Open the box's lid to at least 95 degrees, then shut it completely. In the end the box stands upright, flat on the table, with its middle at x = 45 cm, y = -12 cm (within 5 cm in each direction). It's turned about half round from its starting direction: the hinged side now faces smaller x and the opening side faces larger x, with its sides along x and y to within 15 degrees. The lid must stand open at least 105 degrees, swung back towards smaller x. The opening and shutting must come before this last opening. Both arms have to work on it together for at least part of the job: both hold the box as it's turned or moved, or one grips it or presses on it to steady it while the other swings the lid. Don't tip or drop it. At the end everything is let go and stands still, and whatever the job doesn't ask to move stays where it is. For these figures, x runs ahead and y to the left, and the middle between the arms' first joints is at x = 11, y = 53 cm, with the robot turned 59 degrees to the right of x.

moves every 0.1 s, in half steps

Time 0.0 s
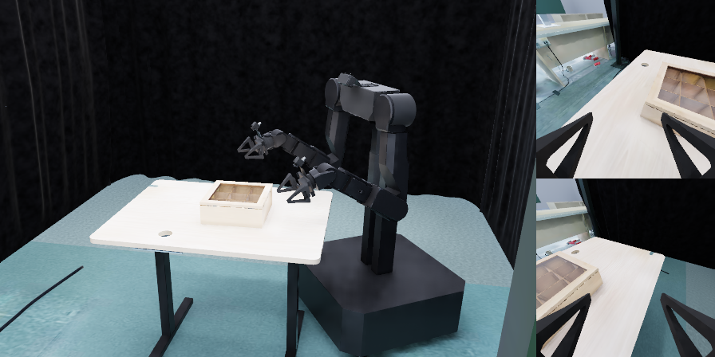C520 R470652750411532469467501594099e569681796 L510658643412538471469500595099e618680667

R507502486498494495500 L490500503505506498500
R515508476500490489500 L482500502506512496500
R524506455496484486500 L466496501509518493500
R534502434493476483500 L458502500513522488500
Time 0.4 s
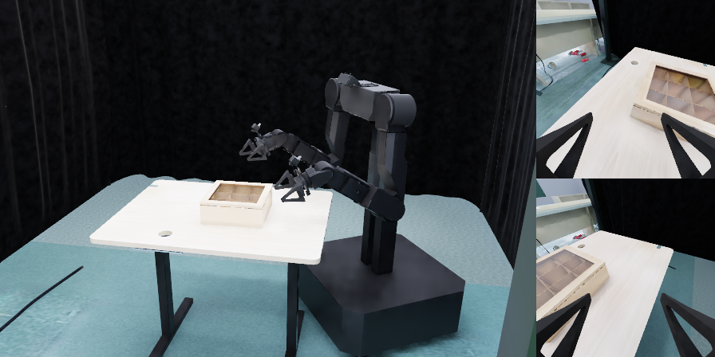C520 R474654745417540462461506592099e569681796 L505657647411542485480492598099e614680664

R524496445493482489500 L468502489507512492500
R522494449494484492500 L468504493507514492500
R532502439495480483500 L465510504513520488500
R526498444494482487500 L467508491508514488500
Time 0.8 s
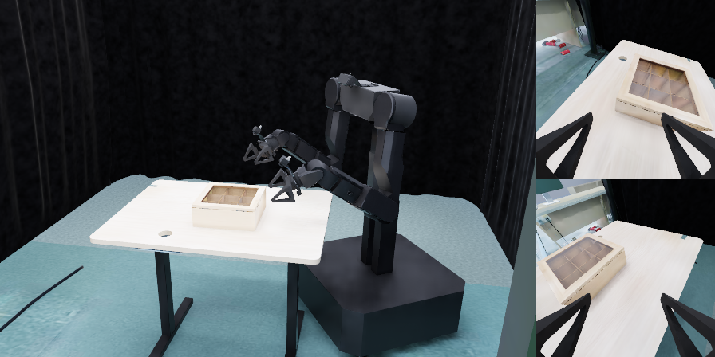C520 R479655735427546451451515586099e568681792 L498657649412548500492484598099e606678658

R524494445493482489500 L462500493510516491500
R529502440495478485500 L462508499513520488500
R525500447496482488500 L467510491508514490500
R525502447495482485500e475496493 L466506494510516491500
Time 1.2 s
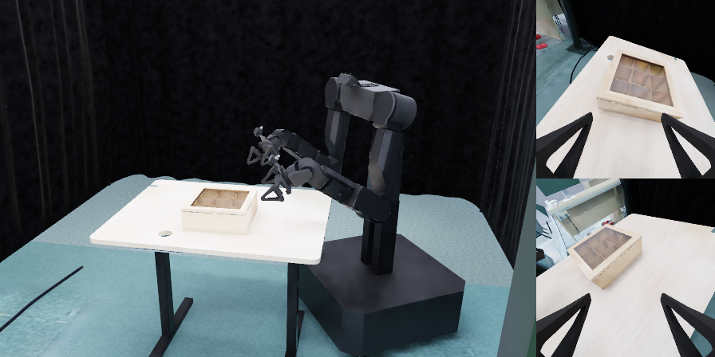C520 R484655726436550441444522580099e566681788 L492656650415550514502477597099e598675653

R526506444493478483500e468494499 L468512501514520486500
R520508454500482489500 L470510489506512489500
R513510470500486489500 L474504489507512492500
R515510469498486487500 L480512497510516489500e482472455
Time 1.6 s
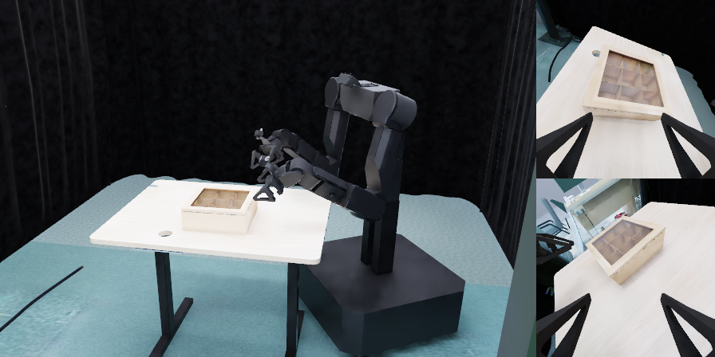C520 R490655717449552431437532571099e563681786 L487656653421553530514468594099e592671649

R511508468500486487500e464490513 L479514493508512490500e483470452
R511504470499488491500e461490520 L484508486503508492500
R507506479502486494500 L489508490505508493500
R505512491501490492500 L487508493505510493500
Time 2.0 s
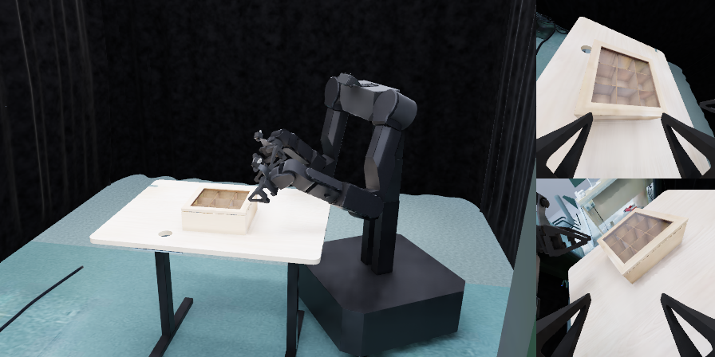C520 R493655711459553425434539564099e558680787 L483656654426554540521462590099e588667643

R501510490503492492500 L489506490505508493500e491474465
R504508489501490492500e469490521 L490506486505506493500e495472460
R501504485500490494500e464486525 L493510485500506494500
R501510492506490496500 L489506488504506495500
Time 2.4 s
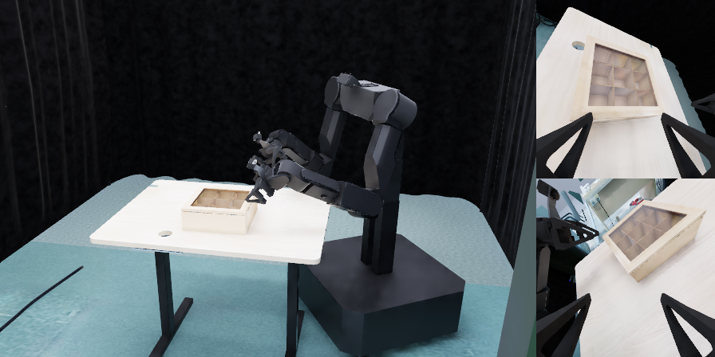C520 R494656708467554422432544559099e554678789 L481657655432555548526457586099e586663637

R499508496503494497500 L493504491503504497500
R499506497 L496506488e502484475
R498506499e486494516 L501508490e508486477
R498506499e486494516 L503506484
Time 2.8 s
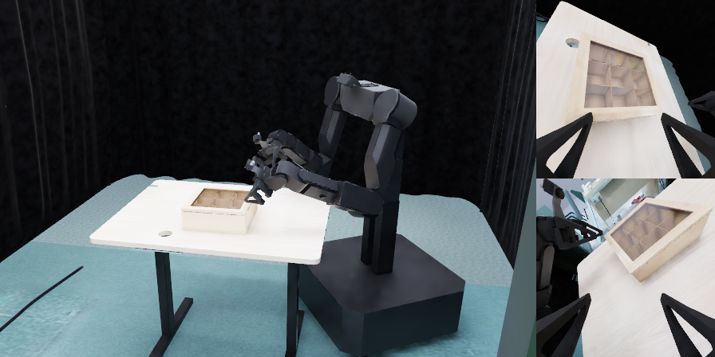C520 R495656707469554422432545558099e553678790 L481657656434555551528456585099e586661635

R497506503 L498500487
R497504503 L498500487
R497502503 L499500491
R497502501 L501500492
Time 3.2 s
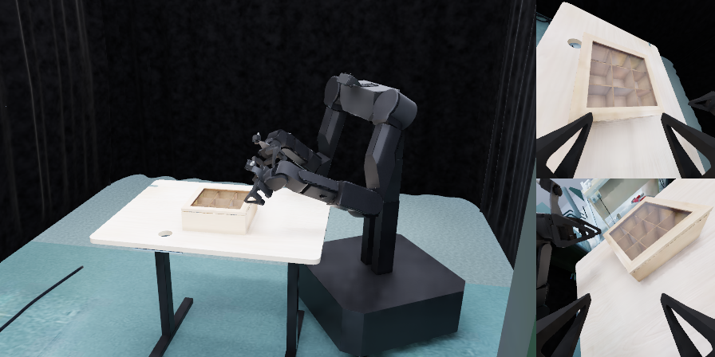C520 R494657707469555422432544558099e552677791 L481657655433556550527456585099e586661635

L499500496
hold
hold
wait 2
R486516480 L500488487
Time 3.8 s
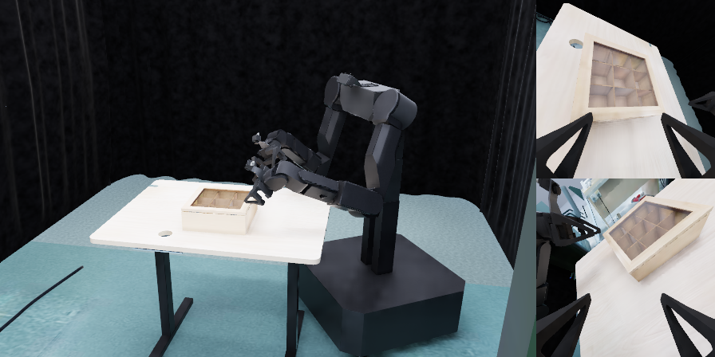C520 R494657707469555422431544558099e551677791 L481657654433555550527456586099e586660634

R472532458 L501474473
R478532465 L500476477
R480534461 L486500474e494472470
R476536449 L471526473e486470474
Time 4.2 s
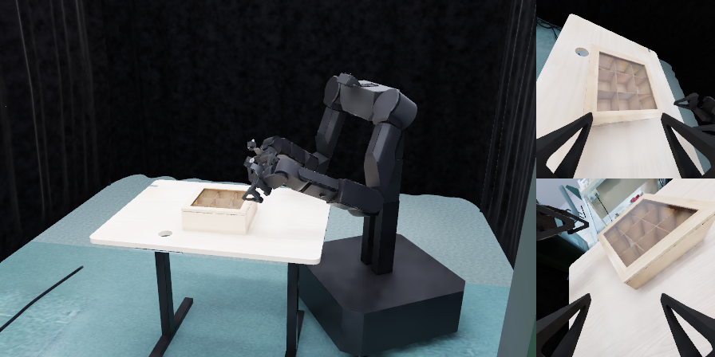C520 R488663701469555423431543559099e548676789 L479654649432554550528456585099e585657631

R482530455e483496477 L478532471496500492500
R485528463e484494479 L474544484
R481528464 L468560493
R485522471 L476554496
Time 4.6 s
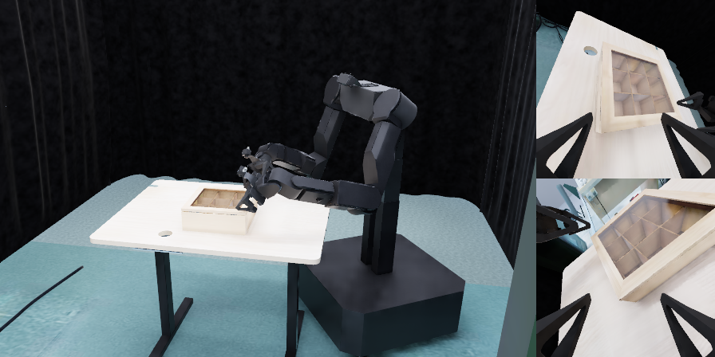C520 R484669694469556423432543559099e545675785 L474661643432556548526457586099e582654628

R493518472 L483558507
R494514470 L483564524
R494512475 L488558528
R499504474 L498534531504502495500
